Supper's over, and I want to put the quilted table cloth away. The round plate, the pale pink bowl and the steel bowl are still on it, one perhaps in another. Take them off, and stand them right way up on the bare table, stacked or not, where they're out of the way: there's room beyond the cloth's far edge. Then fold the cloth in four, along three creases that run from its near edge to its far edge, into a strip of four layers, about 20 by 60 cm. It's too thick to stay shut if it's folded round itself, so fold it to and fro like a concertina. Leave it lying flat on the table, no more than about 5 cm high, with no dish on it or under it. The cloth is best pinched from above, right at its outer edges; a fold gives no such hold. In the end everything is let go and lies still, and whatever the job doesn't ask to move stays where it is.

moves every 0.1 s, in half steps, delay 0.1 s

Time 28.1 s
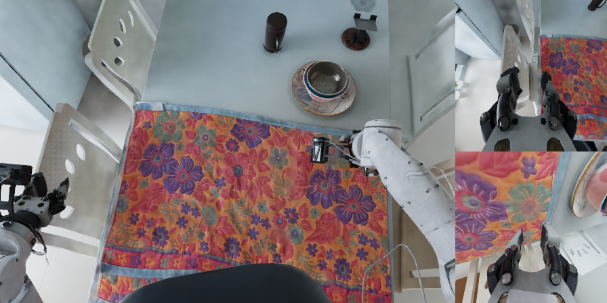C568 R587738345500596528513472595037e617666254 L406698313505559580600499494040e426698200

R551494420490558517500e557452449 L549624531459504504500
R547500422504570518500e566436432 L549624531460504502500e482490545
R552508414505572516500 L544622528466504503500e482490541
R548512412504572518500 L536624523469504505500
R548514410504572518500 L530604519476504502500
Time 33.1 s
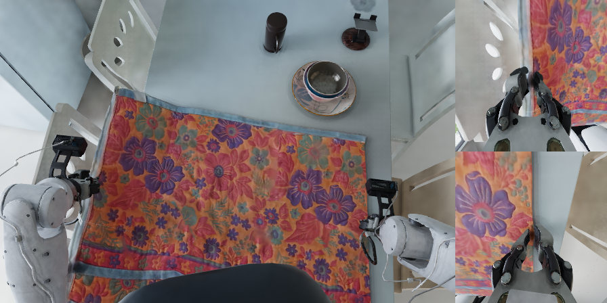C568 R595753302502594535600501491009e633637236 L414719321505588548600498492009e414689219

R410496514503498514492 L485362509504502502491
R410494516503500514492 L497364508504504498491e392376520
R408492516503500516492 L499364506504502496491e414374520
R406492518504498518492 L501364506503502494491
R406492518504498518492 L512366505503502492491
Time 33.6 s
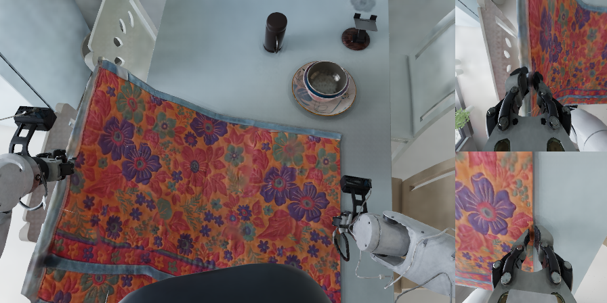C568 R575753304493593535599511491009e631648238 L413687321510587548599493491009e386662223

R402492517504500518492 L516366505503500490491
R398492519504500520492 L522368504503500488491
R396492521504498522492 L526368504501500486491
R395492525506500523492 L535370507502500482491
R393490529506500523492 L543372510502500482491
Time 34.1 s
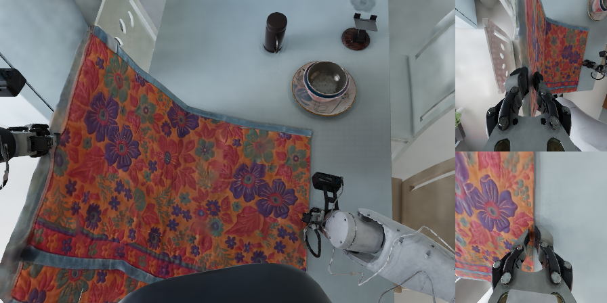C568 R550752308476590537595529491009e624664241 L420652321524585547597478491009e380635229

R386490534504500524492 L559380513502500480491
R384490538504500524492e445576513 L571388514502500478491
R374492539504500524492e434578516 L587400514500500476491
R366490540504500524492 L599408515500500476491e533450539
R364490542504500522492 L611426512500502478491
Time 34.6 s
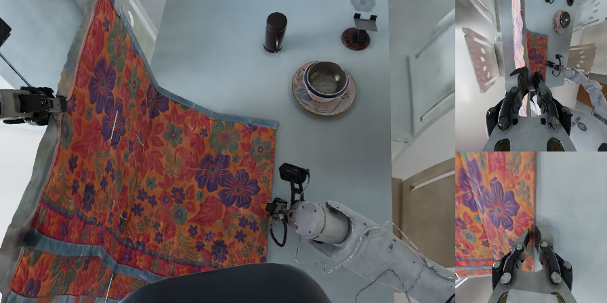C568 R521752316460583539588546492009e611680245 L439626324541579546590457493009e385620237

R360490540504500520492 L616438510500502480491
R377490531503498516492 L624460503500502482491
R395490525503498512492 L629474498501502486491
R424490517501500508492 L631492492501502492491e535486533
R443490507 L632504488501502494491e537486531
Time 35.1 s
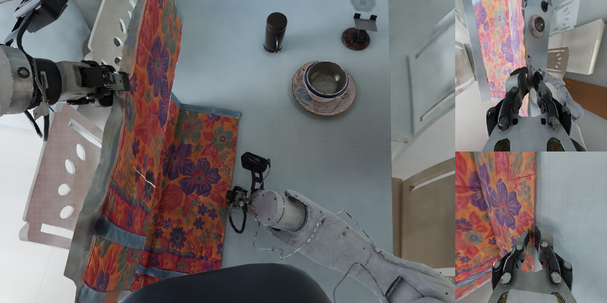C568 R497751323452578541583555493009e594690251 L466617325552573545583445494009e394616247

R467492505 L626518487
R478492504 L626526485
R486494501 L620532485
R488492501 L614532484
R490494499 L591534490
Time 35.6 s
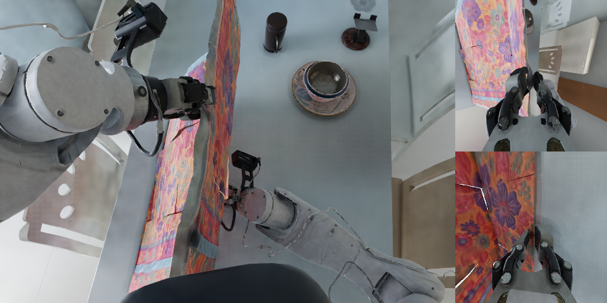C568 R492751323451577541583556492009e590691253 L500623322555571543581442493009e405614256

R490494499 L569532494504500504491
R490494499 L553526495
R490494499 L541518496e520480504
R494494499 L520506498
R496496502 L506500501
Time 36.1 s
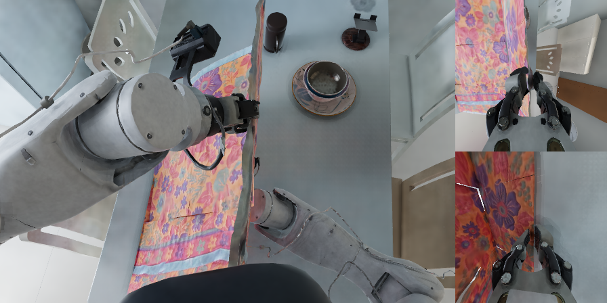C568 R491751323451577541582556493009e589692253 L512629320554572544582443493009e411609258

R496496502
R496496500
hold
hold
hold
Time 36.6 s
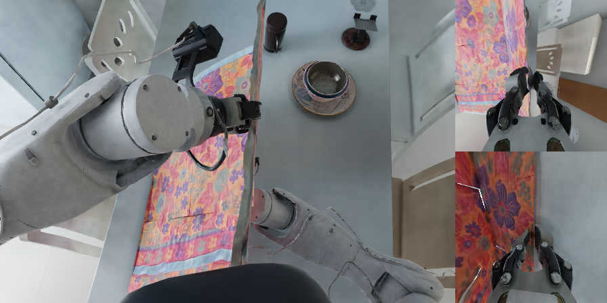C568 R491750323451577541582557493009e590691253 L512629320553572544582443493009e410608258

R502498500500500500522 L492516501
R504496500500500500522 L482532502
R538480497500500500517 L468546503500500504491
R573466495 L466550501499500506491e472494481
R602458499 L450560501499500512491e468482473
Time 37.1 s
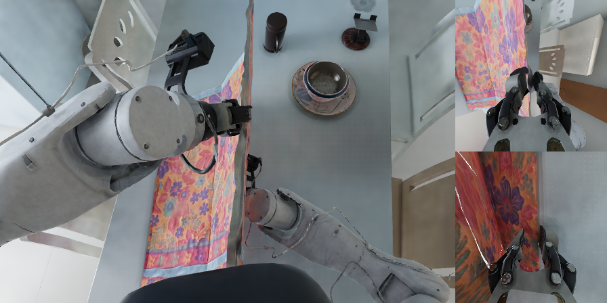C568 R494747322450577540582557493029e594689252 L508635321553572545583444492009e407610256

R610456500 L427572503500500522491
R616458506 L411562506500500524491
R618462509 L405548506500500522491
R620466511 L397534507500498520491
R622466511 L395526509502498520491
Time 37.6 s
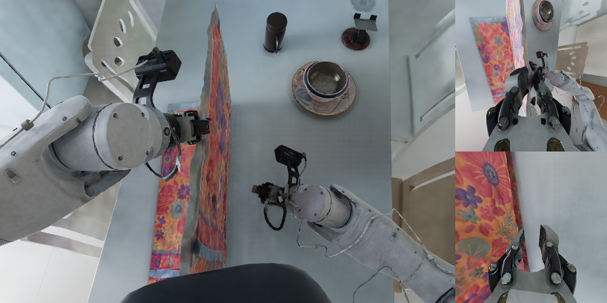C568 R521737322449576540581558493029e614676245 L488649323540579546591460491009e399607249

R622466511 L395526509502500520491
R621468513e553422465 L395528509500500520491
R611470512e543424470 L395534507500498522491
R602474509 L397538507500498522491
R564488506 L415558504500498524491
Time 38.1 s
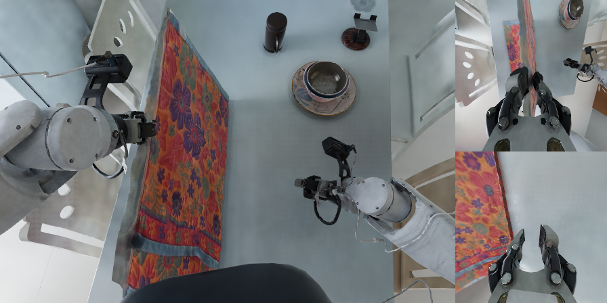C568 R548729323449576540581558493029e628658238 L461656326524584549597478490009e391605240

R528500505 L432578502500498524491
R504500502 L466598497500500522491
R504498504 L488610495498500520491
R504498504 L515614489497500516491
R502498504 L529612489497500512491e518554542
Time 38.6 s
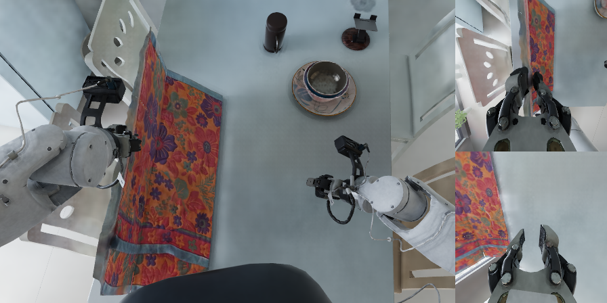C568 R553728324450577540582557493030e630652237 L450679328506586551600498492009e391610242

L545606486497502506491e520562544
L560600483
L568592484
L572588484
L580580485
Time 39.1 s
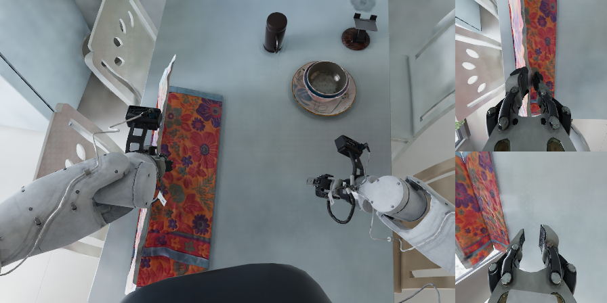C568 R553728324450577541582557493030e630652237 L464702327503586551600501491009e399623253

L584576483
L586574484
L582576483
L572588484
L562594483
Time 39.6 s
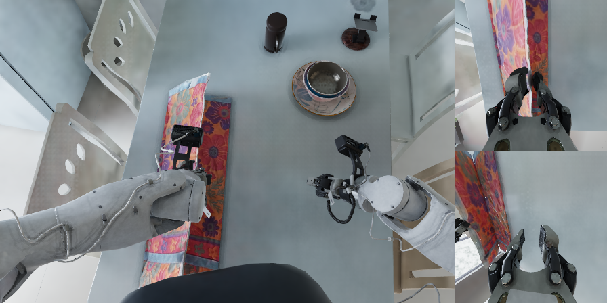C568 R553728324450577541582557493030e630652237 L483718325504586551600501490009e411636261

L547592486
L535590487
L521582488
L513574489
L505558490
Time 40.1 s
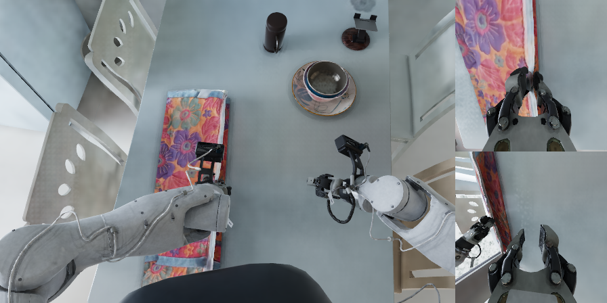C568 R553728324450577541582557493030e630652237 L493740324504586551600501490009e423650262

L499548490
L499528492
L499514492
L499506494
L499504494
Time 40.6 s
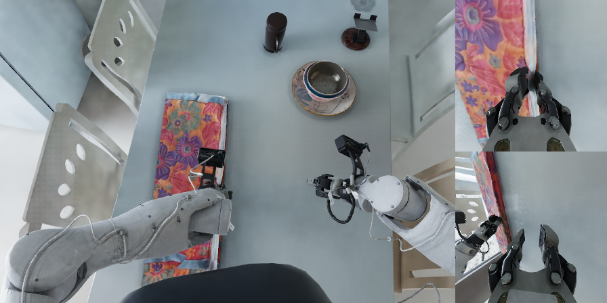C568 R553728324450577541582557493030e630652237 L493745323504586551600501491009e425654262

L499504494
L501504494
L500504496
L500502496
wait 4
L500500500500500500526
